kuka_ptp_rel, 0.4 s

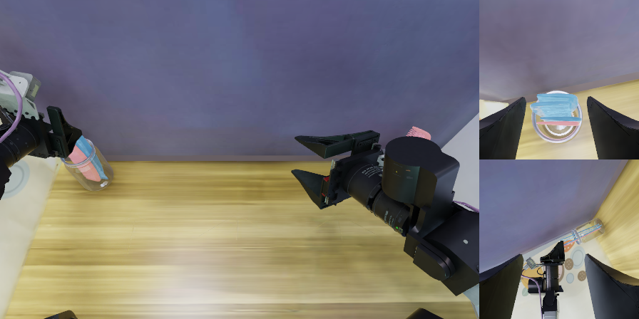R joints 31 54 46 -15 2 102, 281 -108 278, 80 44 -40, -44 -1 -90, 65. L joints 19 75 52 -4 28 15, 393 373 210, 90 -18 -40, -20 -98 -3, 65. Camera 1 3 717, 53 0 -85, 0 -100 0

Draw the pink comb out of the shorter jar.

R: GRIP(63.8)
L: PTP_REL {A1 3.60, A2 -3.44, A3 -9.49, A4 13.12, A5 5.89, A6 -1.45}
L: GRIP(65.6)
